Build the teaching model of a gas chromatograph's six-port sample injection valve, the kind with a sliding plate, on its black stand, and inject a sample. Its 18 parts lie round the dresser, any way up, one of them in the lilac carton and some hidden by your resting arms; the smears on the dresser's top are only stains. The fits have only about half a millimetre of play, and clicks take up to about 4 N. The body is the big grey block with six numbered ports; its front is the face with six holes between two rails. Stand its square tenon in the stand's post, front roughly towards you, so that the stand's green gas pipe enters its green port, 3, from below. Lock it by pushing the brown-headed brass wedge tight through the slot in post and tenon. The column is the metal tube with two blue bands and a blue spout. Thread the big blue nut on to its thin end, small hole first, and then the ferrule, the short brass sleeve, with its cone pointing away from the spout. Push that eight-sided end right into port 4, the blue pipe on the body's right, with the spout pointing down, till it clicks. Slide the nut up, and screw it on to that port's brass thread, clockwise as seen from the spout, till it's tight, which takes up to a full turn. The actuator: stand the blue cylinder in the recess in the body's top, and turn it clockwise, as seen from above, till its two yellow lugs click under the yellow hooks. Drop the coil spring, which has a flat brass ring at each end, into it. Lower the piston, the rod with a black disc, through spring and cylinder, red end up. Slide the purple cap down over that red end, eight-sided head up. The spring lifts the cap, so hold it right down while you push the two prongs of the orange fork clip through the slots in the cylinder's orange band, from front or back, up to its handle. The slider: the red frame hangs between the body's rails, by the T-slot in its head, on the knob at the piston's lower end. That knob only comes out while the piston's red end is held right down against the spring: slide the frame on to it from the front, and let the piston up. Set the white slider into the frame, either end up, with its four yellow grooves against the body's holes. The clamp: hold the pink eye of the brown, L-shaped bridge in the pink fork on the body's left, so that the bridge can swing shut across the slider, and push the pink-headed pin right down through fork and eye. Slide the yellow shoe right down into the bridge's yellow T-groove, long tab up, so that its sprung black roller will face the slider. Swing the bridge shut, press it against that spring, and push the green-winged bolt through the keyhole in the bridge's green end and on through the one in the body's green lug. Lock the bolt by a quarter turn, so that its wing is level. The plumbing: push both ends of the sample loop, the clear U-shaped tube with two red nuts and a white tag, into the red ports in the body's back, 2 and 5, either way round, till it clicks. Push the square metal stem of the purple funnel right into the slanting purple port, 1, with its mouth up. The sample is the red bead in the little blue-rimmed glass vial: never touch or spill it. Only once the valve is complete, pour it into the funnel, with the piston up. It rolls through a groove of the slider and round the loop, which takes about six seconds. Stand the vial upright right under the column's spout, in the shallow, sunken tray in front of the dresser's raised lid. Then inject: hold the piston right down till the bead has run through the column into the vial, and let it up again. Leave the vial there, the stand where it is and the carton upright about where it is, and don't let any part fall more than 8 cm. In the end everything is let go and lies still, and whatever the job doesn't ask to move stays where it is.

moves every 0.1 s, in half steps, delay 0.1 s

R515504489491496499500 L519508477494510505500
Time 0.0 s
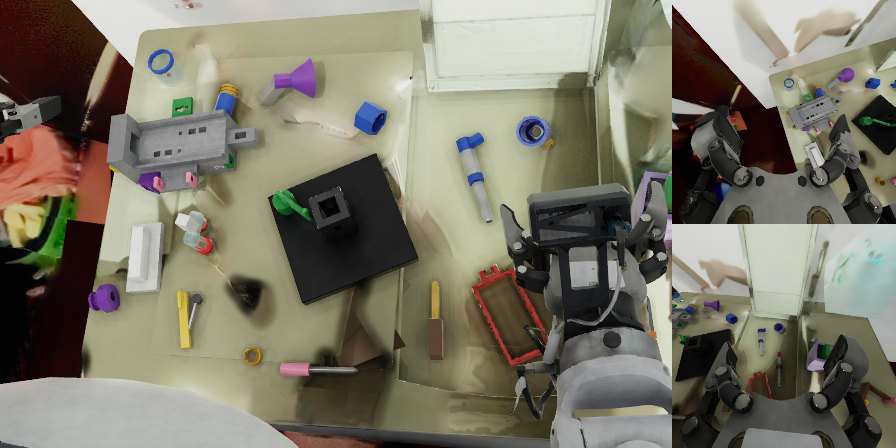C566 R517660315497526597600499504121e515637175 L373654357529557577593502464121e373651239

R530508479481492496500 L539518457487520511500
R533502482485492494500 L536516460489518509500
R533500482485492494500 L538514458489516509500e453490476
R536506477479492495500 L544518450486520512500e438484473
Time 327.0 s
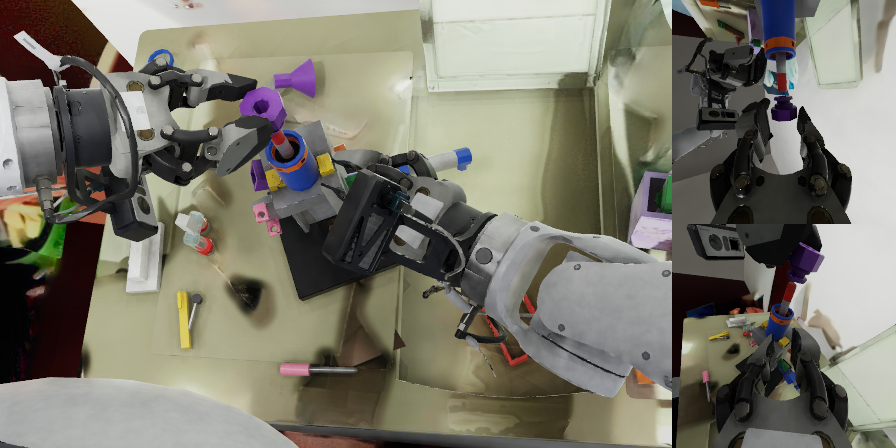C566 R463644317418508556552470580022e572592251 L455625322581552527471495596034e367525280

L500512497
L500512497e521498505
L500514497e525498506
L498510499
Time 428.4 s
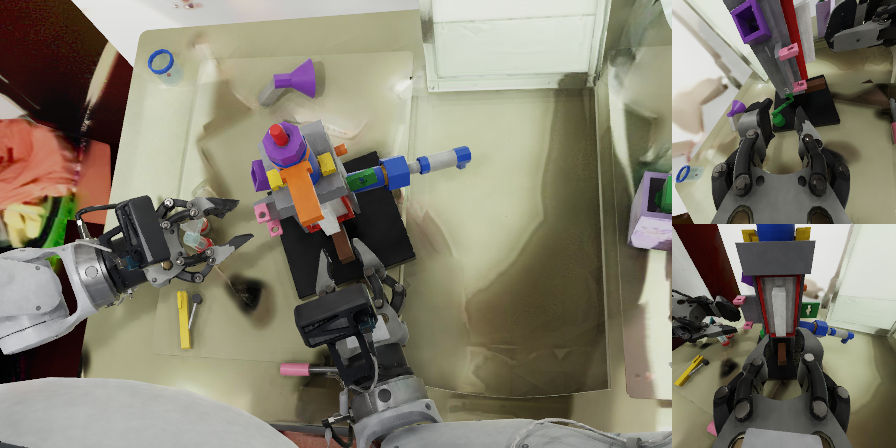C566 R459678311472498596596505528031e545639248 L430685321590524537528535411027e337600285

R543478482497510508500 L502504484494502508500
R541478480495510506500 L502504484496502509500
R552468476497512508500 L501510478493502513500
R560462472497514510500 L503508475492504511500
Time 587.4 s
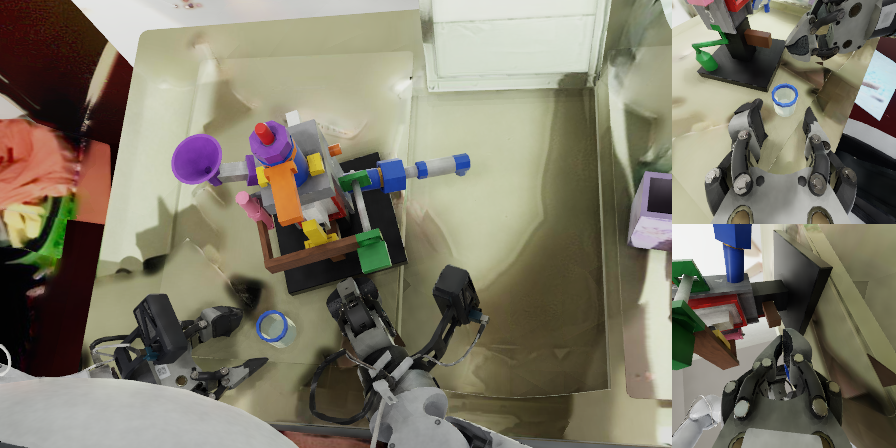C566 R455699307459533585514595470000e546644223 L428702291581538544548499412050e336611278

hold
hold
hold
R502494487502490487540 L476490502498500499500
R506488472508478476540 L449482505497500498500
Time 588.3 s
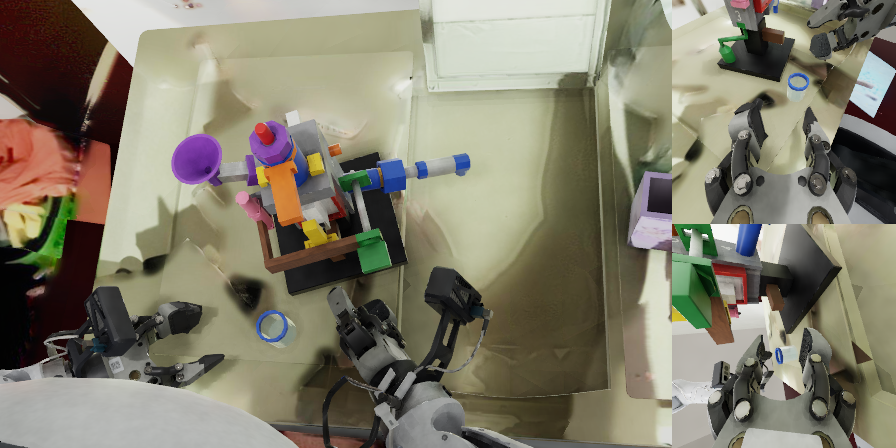C566 R456696300451536579538591482049e554638224 L415698292582539542547496412050e329603274

R510486465509474474500 L461488509e476478472
R510484465510476473500 L486496505e488494482
R510484465510476473500
R509484464509476474500
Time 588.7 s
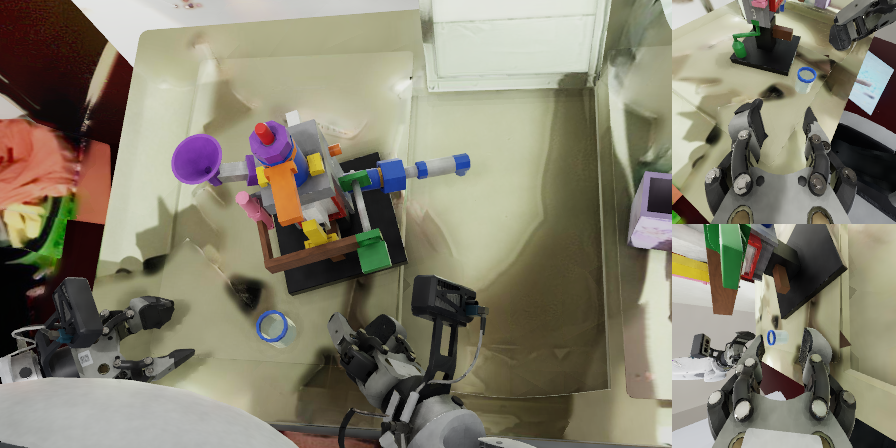C566 R457693292445541572557582497049e560632224 L408696294582539541547494412050e325598270

R509486467510476475500
R507486466510474475500
R510486465510476473500
R510484465510476473500
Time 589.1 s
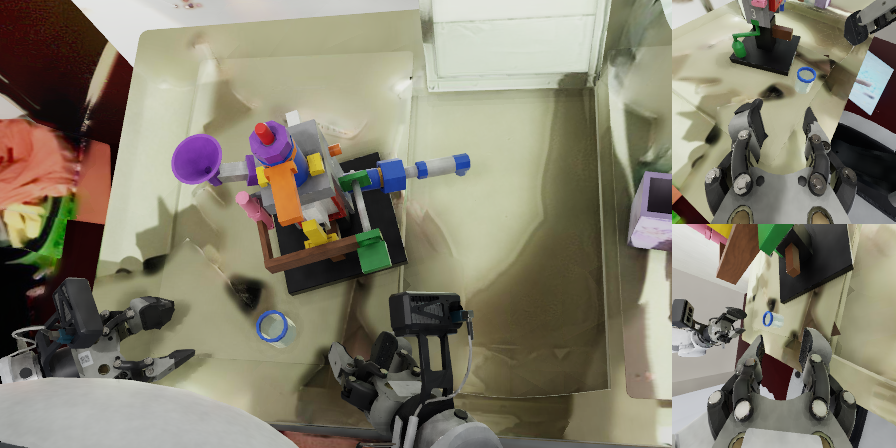C566 R459691285441547565571569514049e565625225 L408696293582540541547494412050e325598270

R509484464509474474500
R509486467509476474500
R509486470509476474500
R504486471509476474500
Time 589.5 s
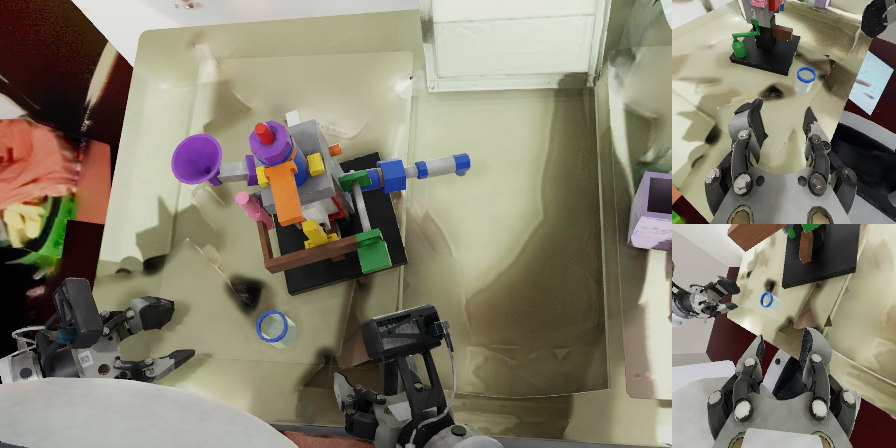C566 R461688278440555558579553532049e569620226 L408696293582540541547494412050e325598270

R498492482509476474500
R488496489508474476500
R476500505508474476500
R467502515506474475500
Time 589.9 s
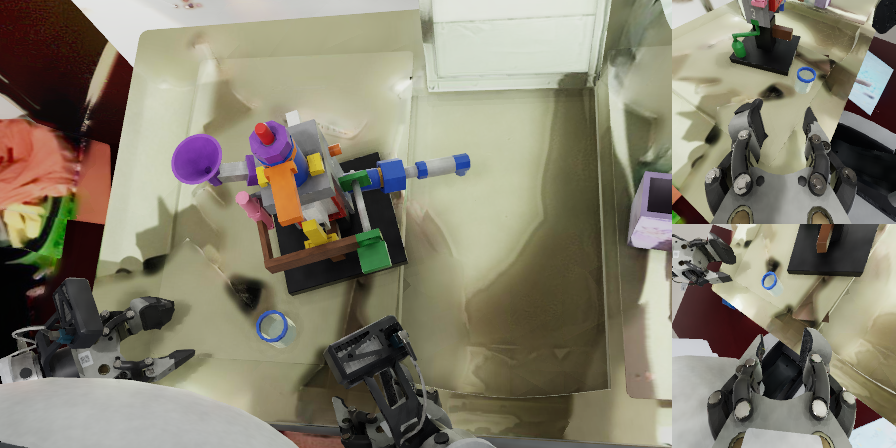C566 R460688274441564550580535549049e569618229 L408696293582540541547494412050e324598270

R454506529505472476500
R447510539506472477500
R443516548506472477500
R438518549504472478500
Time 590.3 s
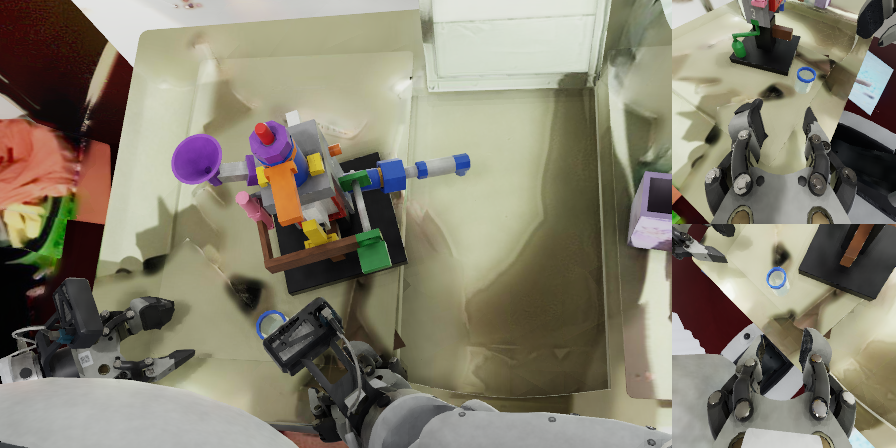C566 R453691279446574540574519565049e563625241 L408696293582540541547494412050e324598270

R458506534504484488500
R463504530504486488500
R467516525502482484500
R461510533503482485500
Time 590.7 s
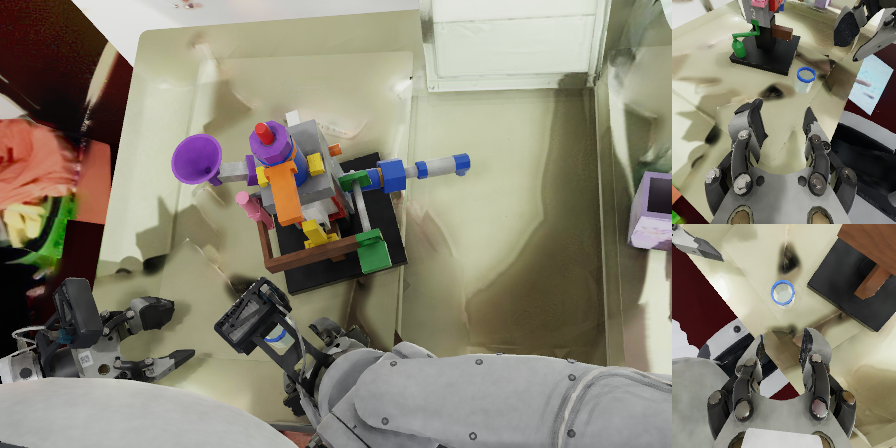C566 R445694285450580533566510575049e553629254 L408696293582540541547494412050e324598270

R476506520501490491500
R479504515502492494500
R483508513501492491500
R481506516503492492500
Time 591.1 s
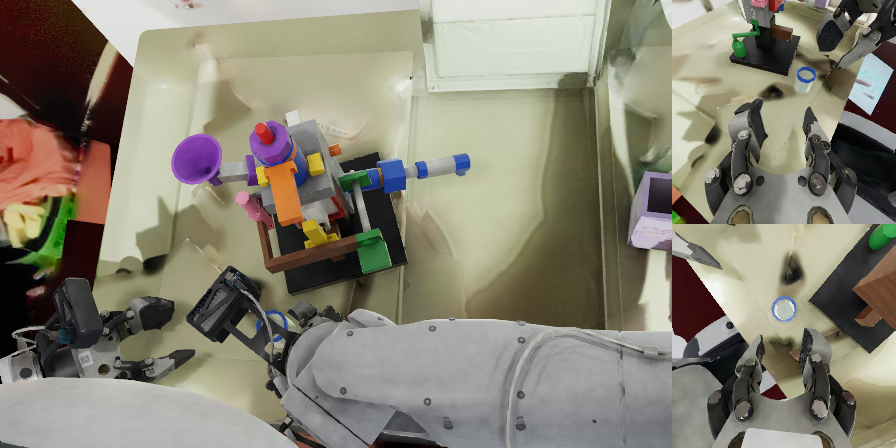C566 R440696289454583530560505580049e547630262 L408696293582540541547494412050e324598270

R483504513502492494500
R486504509499494494500
R487504511501494496500
R487504511501494496500
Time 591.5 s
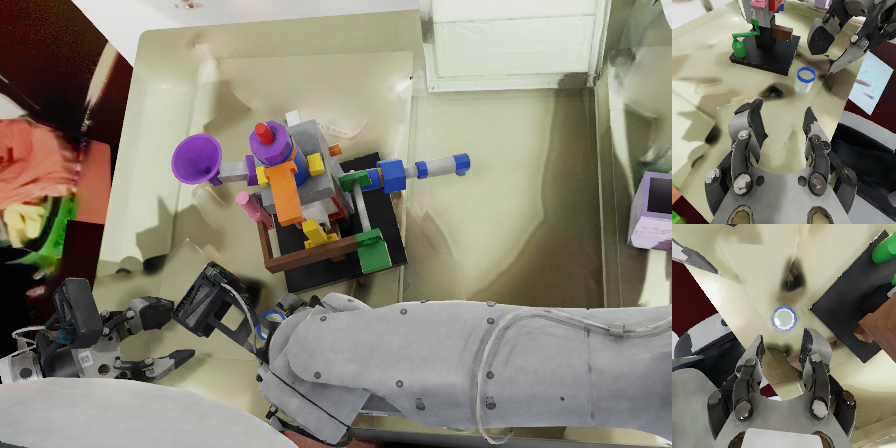C566 R437697291456585528556502583049e542630266 L408696293582540541547494412050e324598270

R489506509501494496500
R491504506
R496502502
hold
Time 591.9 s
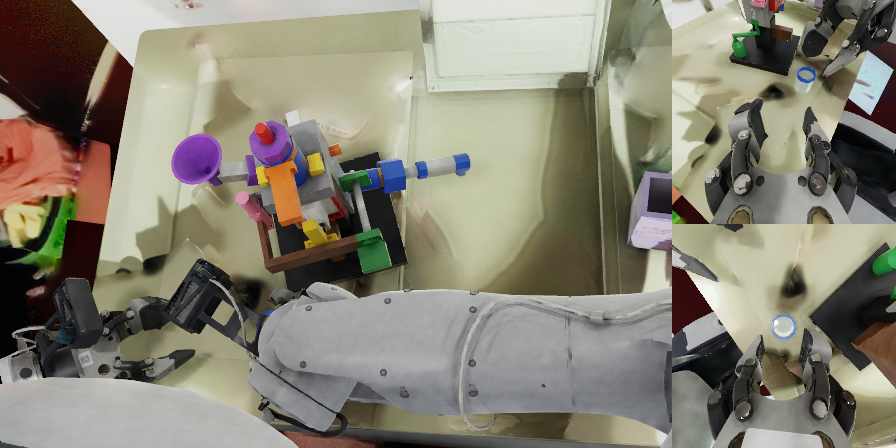C566 R435698293457586527554500584049e539630268 L408696293582540541547494412050e324598270

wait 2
R495512504500500497500
R490522507
R488522506
R493514503
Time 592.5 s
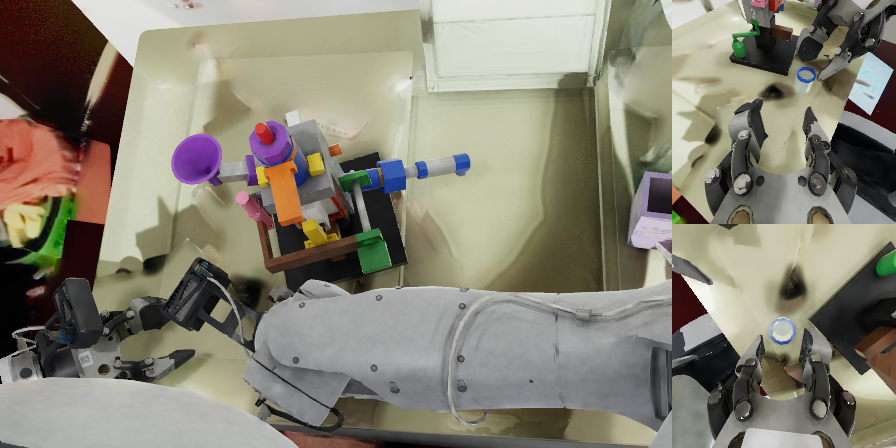C566 R434700294458586527554500584049e537630269 L408696293582540541547494412050e324598270

R493512503
R493512503498500499500
R493514503
R493512503
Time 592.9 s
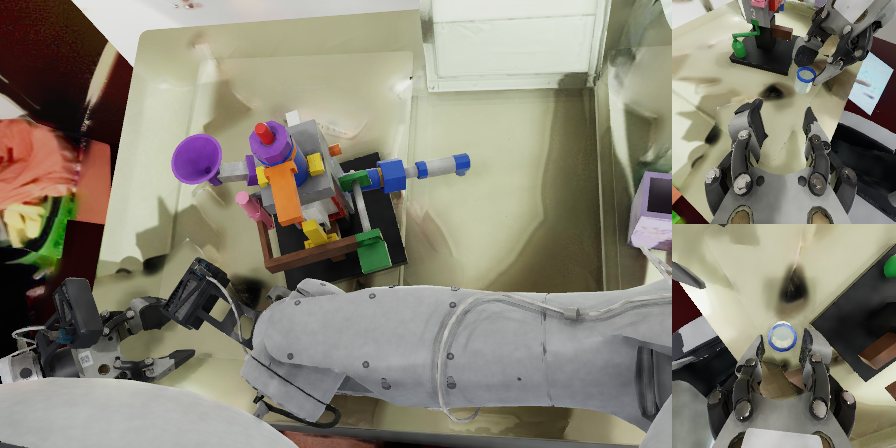C566 R433703295458587527554500584049e536632269 L408696293582540541547494412050e324598270

R492514504
R493512503
R496506499
hold
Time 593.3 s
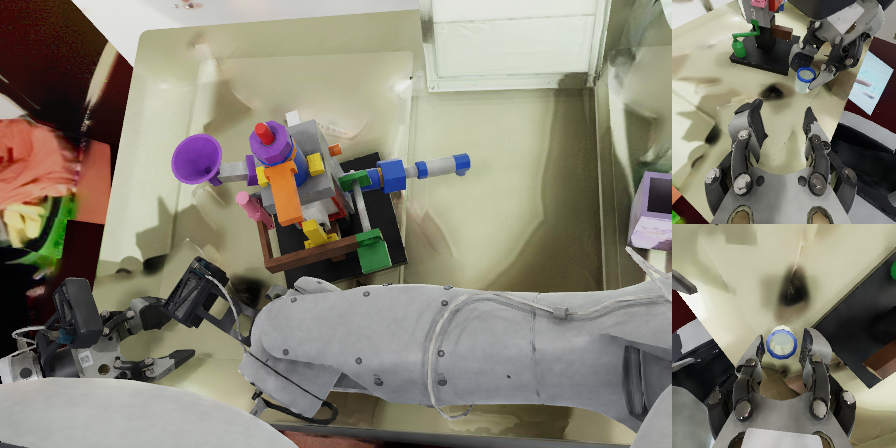C566 R432705296459587527554500584049e534632269 L409696293582540541547494412050e324598270

hold
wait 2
R500500500501500498460
R500500500501500498460
R500500500500498500461
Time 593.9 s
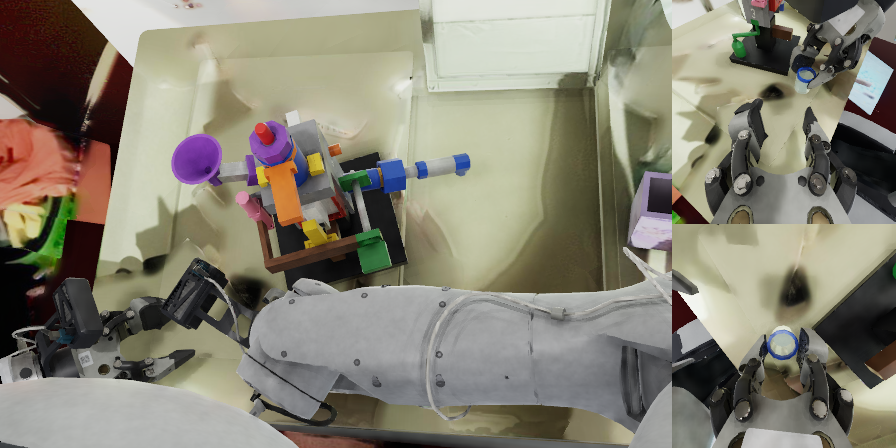C566 R432705295459587527554500584041e534632269 L409696293582540541547494412050e324598270

R502500501500500500461
R502500504500500500461
hold
hold
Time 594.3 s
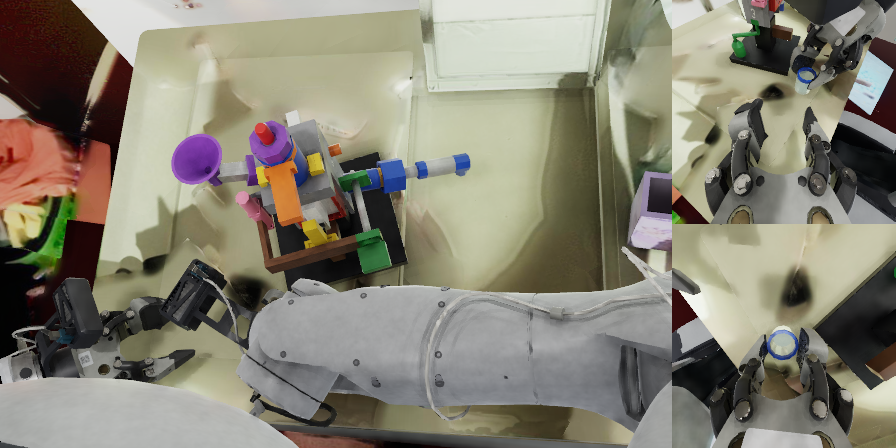C566 R431705295458587526553500585041e534632270 L409696293582540541547494412050e324598270

hold
hold
R502466501
R500430500
R493442503
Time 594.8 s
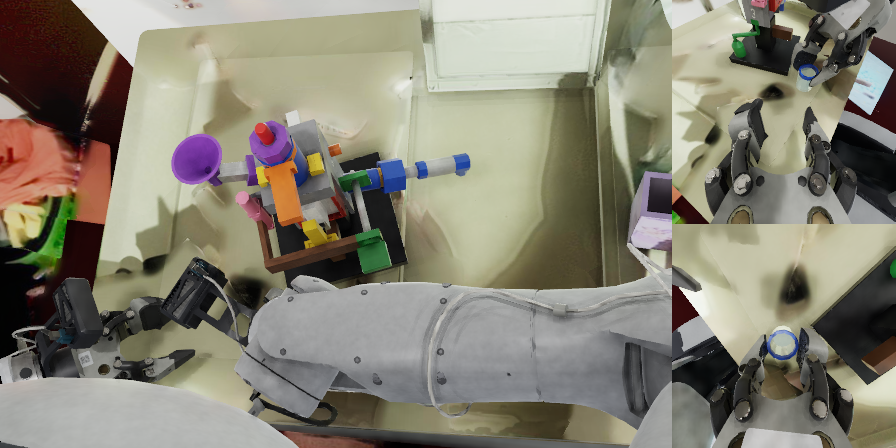C566 R432702295460588526553500585041e534631270 L409696293582540541547494412050e324598270

R495478504
hold
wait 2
Re498478520
Re493456540
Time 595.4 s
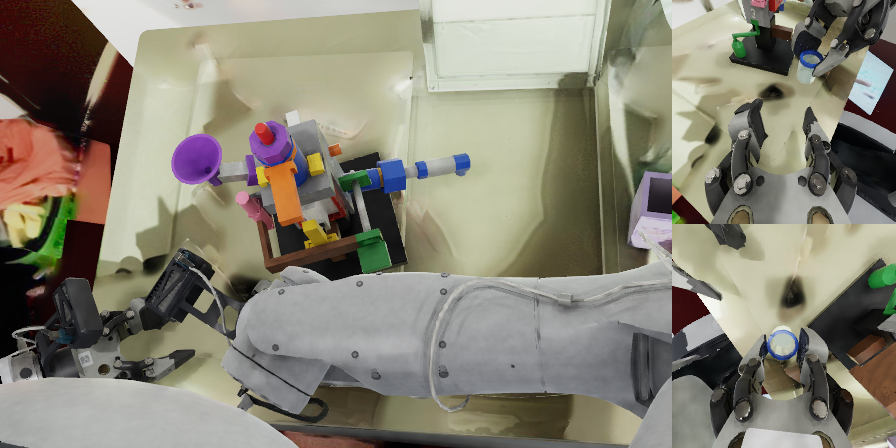C566 R432697295459587526553500585041e535628273 L409696293582540541547494412050e324598270

R500496503e489444549
R499496504e485442548
R499496504e480440545
R499496504e477440542
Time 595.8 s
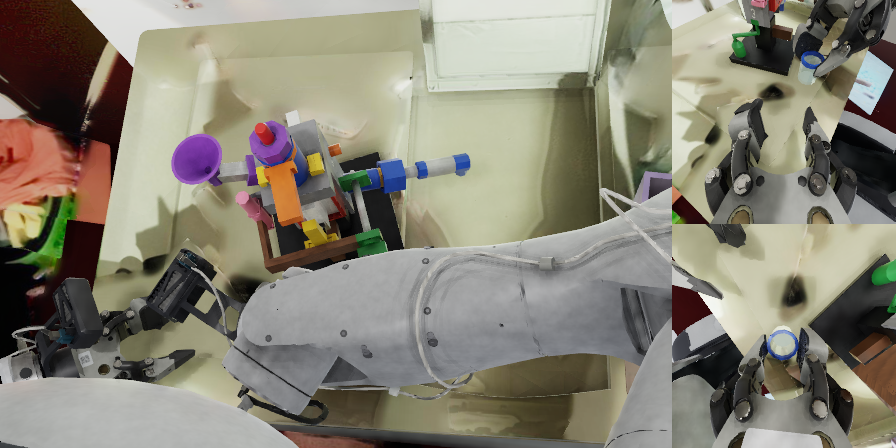C566 R432697295458587526554501584041e533618281 L409696293582540541547494412050e324598270

R499498504e472440539
Re469440537
Re467440533
R501498506e462440529
